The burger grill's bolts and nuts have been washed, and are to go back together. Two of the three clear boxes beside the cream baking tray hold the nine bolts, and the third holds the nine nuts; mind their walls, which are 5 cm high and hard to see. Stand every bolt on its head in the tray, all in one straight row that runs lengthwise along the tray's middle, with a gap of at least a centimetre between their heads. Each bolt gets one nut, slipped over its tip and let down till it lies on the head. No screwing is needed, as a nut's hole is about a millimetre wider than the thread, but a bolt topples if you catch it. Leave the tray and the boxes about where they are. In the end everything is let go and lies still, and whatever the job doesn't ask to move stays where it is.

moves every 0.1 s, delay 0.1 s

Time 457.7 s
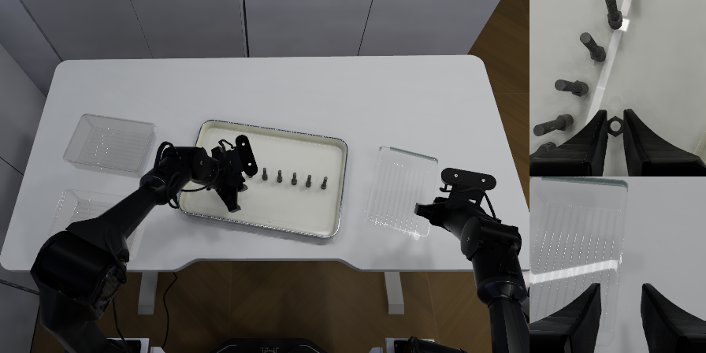C564 R589689323512582556598497482029 L484703348533591523528514405012

L578482491517512516490
L578483493520509514490
L570487495520505510490
L561490497519502508490
L544493497515501505490
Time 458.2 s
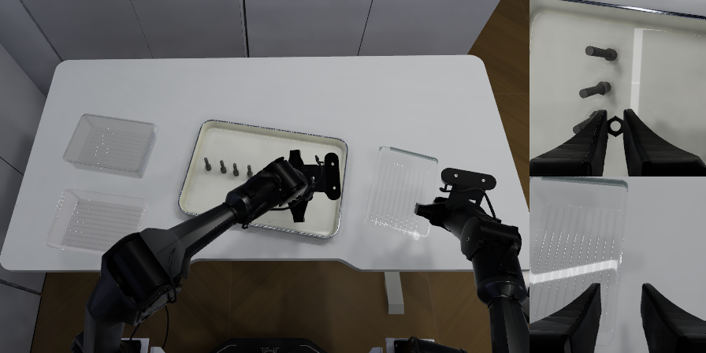C564 R589689323512582556598497482029 L518696343521589540506539408012

L531494497512500503490
L516495499507500501490
L507495501504499500490
L499496504501498499490
L495497508499495498490
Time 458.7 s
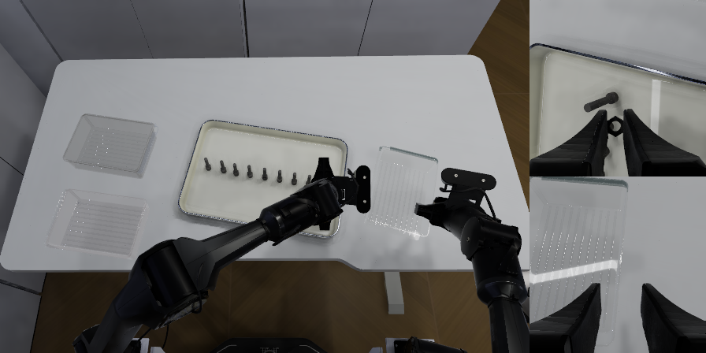C564 R589689323512582556598497482029 L528696341518585549503549413012

L496497507499496498490
L497497505500497499490
L500497502
L502498501
L502497501
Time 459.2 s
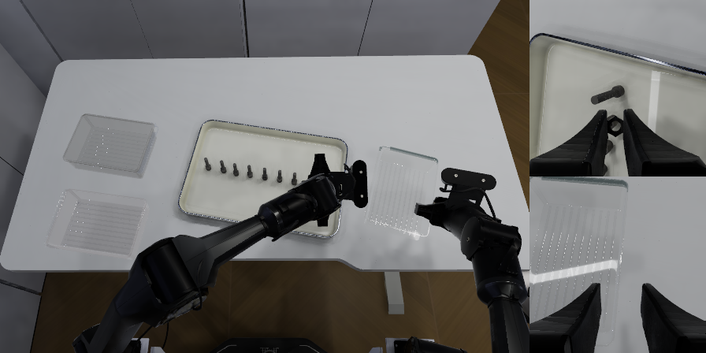C564 R589689323512582556598497482029 L527696343516586549506548413012

L502497500
L502497500
L502497500
L502497500
L502497500
L502497500
L502497500
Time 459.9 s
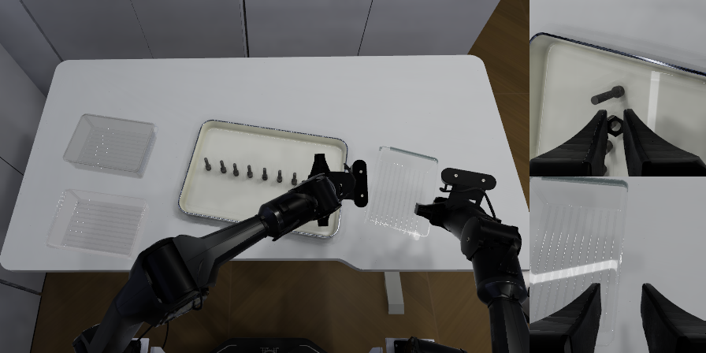C564 R589689323512582556598497482029 L527696343516586549507548413012

L501498500
L501498501
L501498501
L500498501
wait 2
L502500503
L504501505500500499490
L507504511501499498490
L509508516500498498490
L507509516
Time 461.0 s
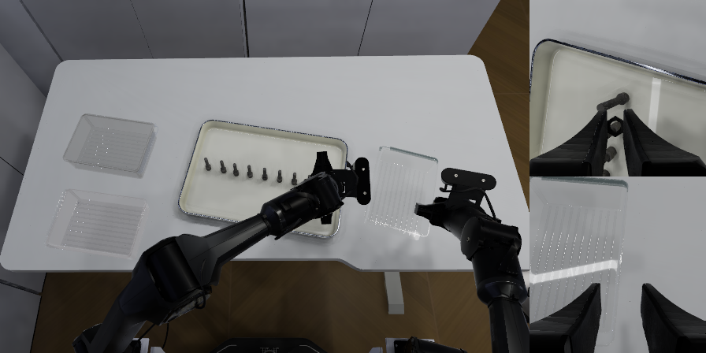C564 R589689323512582556598497482029 L529696345517585550508549413012

L505508513
L502505507
L500503503
L499502501
L498501501
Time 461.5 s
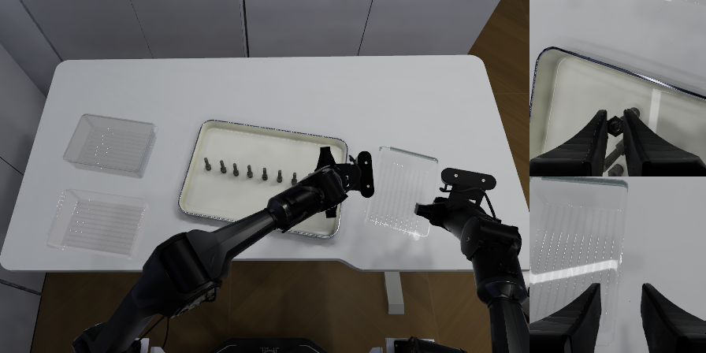C564 R589689323512582556598497482029 L531698348518585550511549413012

L498501501
L498501501
L498501501
L498502501
L499501501
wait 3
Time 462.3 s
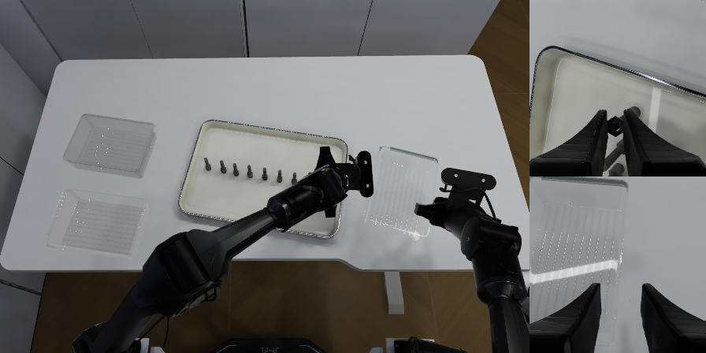C564 R589689323512582556598497482029 L531698348518585550510548413012

L498502502500499500490
L497503503
L497503504499498500490
L496503504
L497502503499498500490
L498501502
hold
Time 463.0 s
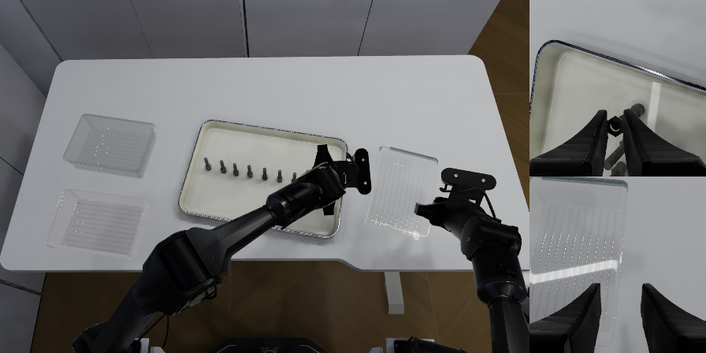C564 R589689323512582556598497482029 L529698350517585549512548413012

hold
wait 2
L499500501498491496490
L499500501496484491490
L499500502493472484490
L499500502491463479490
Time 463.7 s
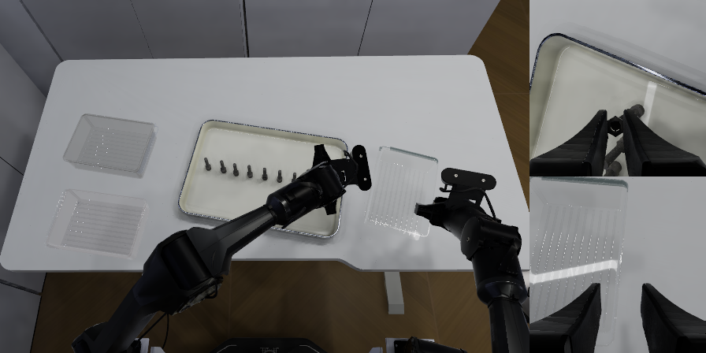C564 R589689323512582556598497482029 L529699350516586549524545414012

L499500502490457476490
L498500502490455475490
L499500501490454474490
L499501500490455474490
L499501500491462479490
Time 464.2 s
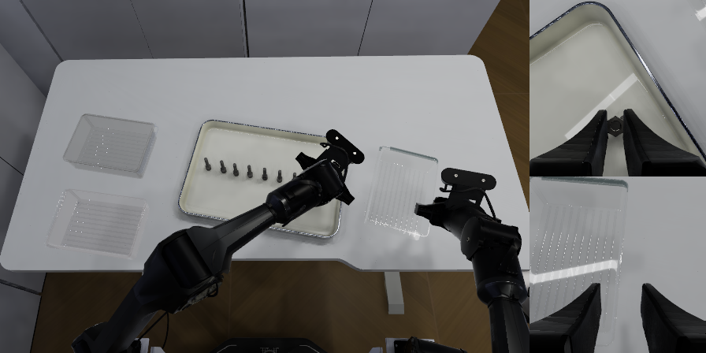C564 R589689323512582556598497482029 L527700350515587547580518443012

L500501500493470483490
L500502500496482490490
L500503500498491496490
L500505500499497499490
L500507500
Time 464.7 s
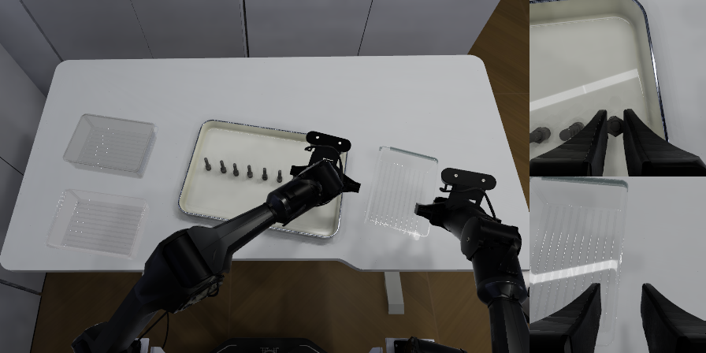C564 R589689323512582556598497482029 L527701349514588545596499471012

L501508500499499501490
L501510500
L501511500498500501490
L500509500
L500508500499500501490
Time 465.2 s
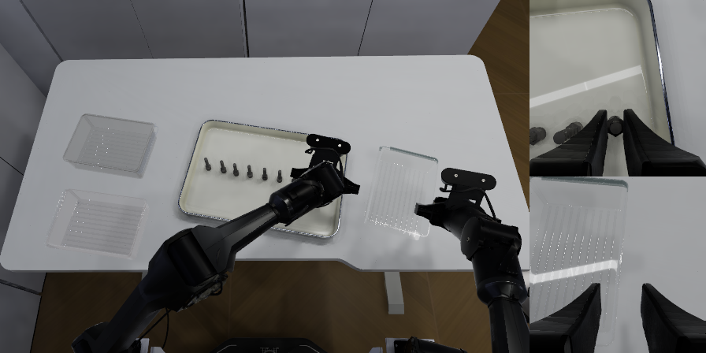C564 R589689323512582556598497482029 L527705349513589544596500473012

L500508501
L501509501499500502490
L501509501
L500507500
L500506500499500501490
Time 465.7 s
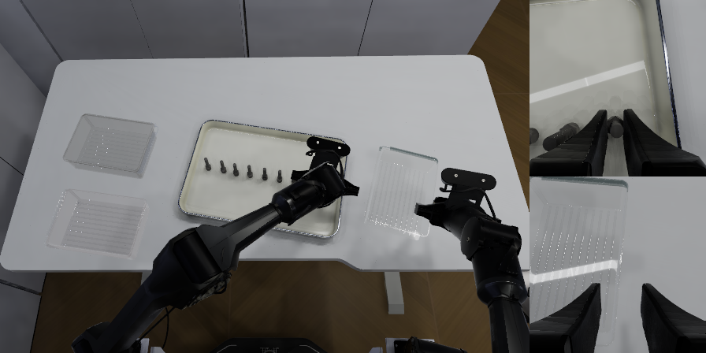C564 R589689323512582556598497482029 L527708349511590542596501473012

L500505500
L500504500
L500502500
L500501500500500501514
L500500500500500501507
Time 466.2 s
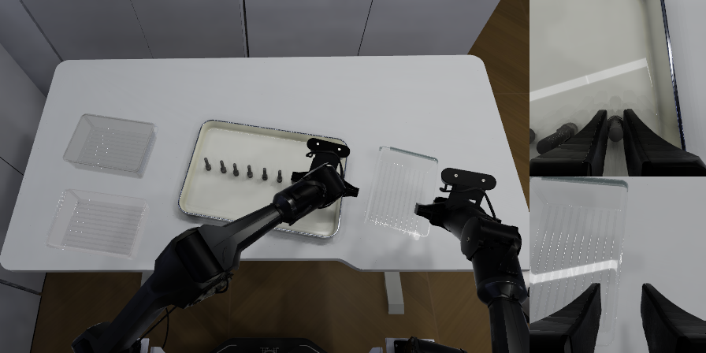C564 R589689323512582556598497482029 L527710349511590541596501473013

hold
hold
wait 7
L499493499501501499500
L498486498502501498500
L498471498503501496500
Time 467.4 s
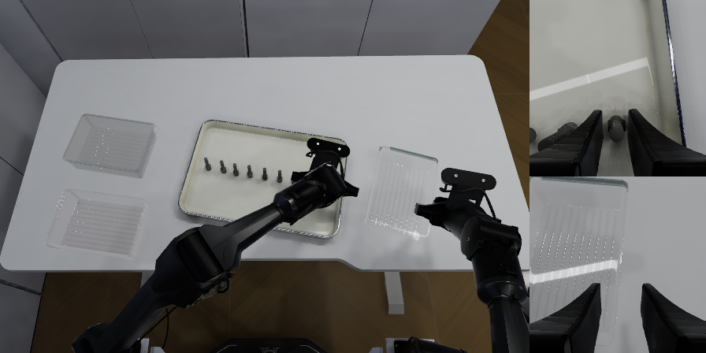C564 R589689323512582556598497482029 L526709348510591541597501474019

L500458499505501493500
L494455499505501493500
L486459498504502495500
L467472495501503499511
L451482492498504502511
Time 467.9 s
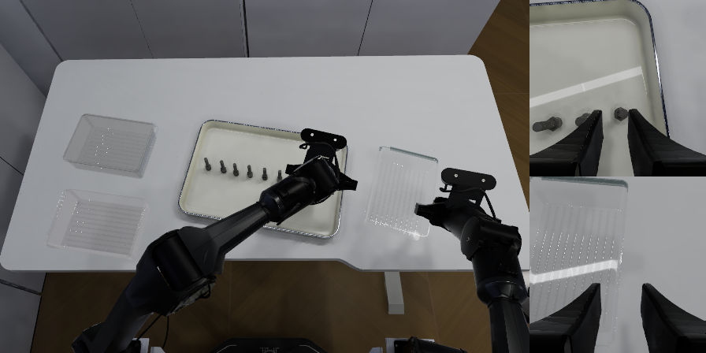C564 R589689323512582556598497482029 L523695347515588545596498473021

L435487488497504503506
L426487486496503502500
L422486485498502500500
L422485485
L422485485502499498500
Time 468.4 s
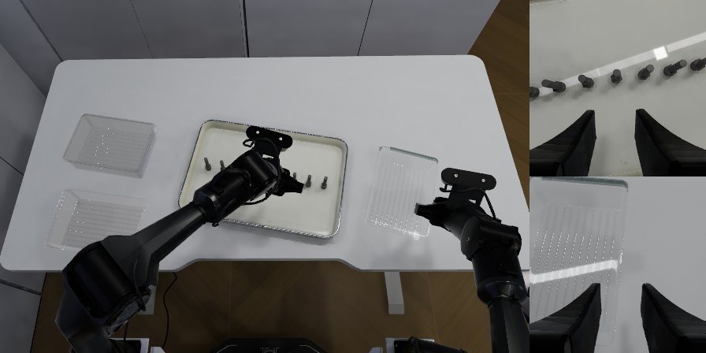C564 R589689323512582556598497482029 L493689342512591539595501470029

L422486485503497497500
L422488485504495497500
L422491485505493497500
L422496485507490497500
L422499485507488498500
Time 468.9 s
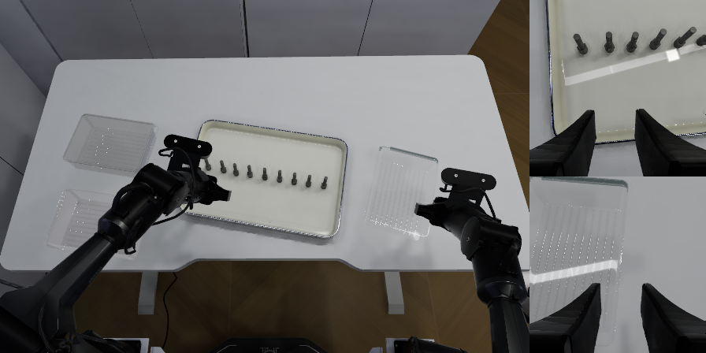C564 R589689323512582556598497482029 L458684336511590543597499477029

L421504485507485499500
L420506486507482500500
L420507486507480501500
L420506486508478502500
L430504487508480502500
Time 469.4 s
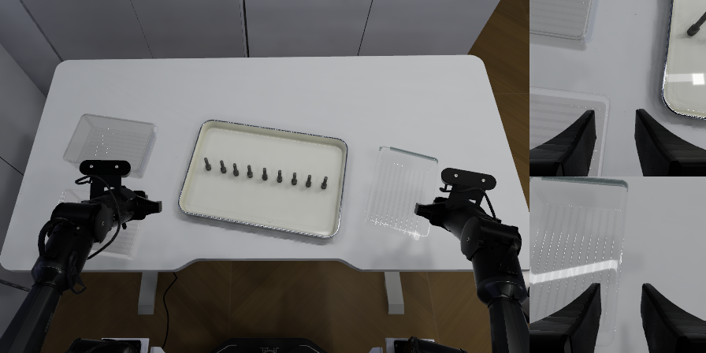C564 R589689323512582556598497482029 L424686328498586550600500503029

L438503488508481503500
L456500492506486502500
L470498495505490501500
L485498499501495499500
L494500502499498498500
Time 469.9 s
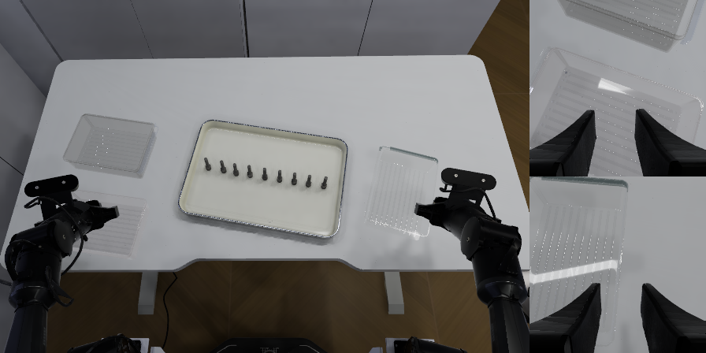C564 R589689323512582556598497482029 L403687323485583554597502525029

L498500502
L499501502
hold
hold
hold
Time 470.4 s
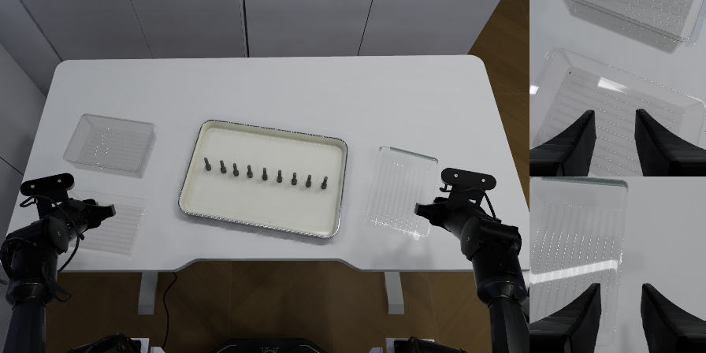C564 R589689323512582556598497482029 L402686324485584553597501526029

hold
hold
hold
hold
hold
hold
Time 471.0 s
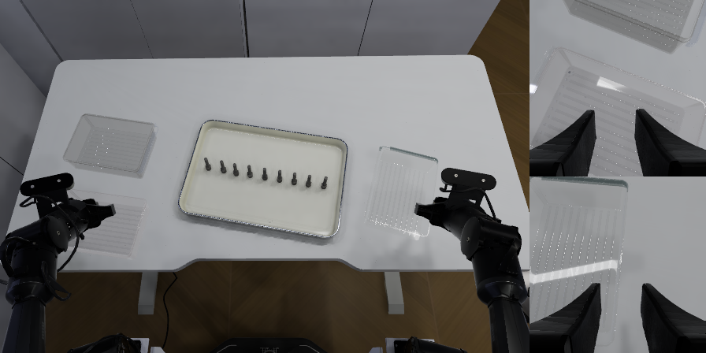C564 R589689323512582556598497482029 L402687324486584553597500526029

hold
hold
hold
hold
hold
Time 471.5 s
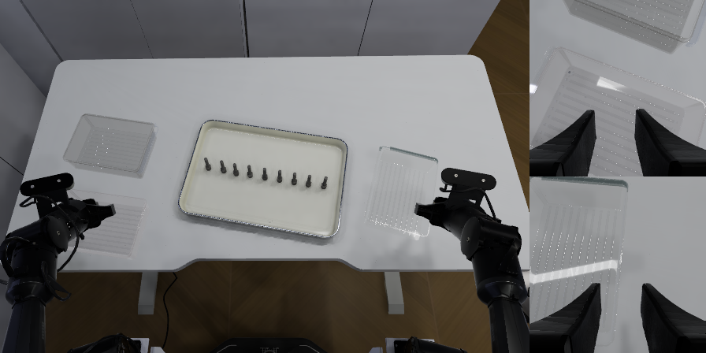C564 R589689323512582556598497482029 L402687324486584553597500526029

hold
hold
hold
hold
hold
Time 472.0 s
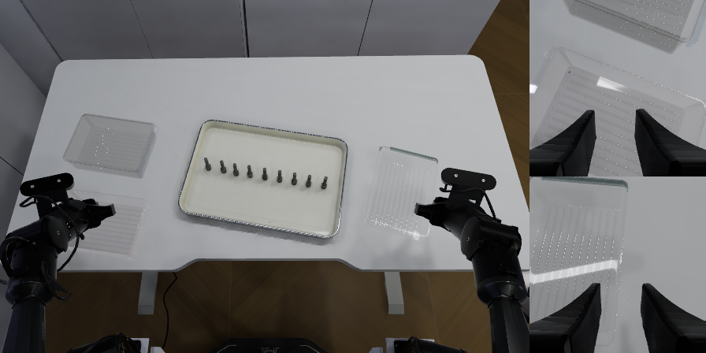C564 R589689323512582556598497482029 L402687324486584553597500526029

done
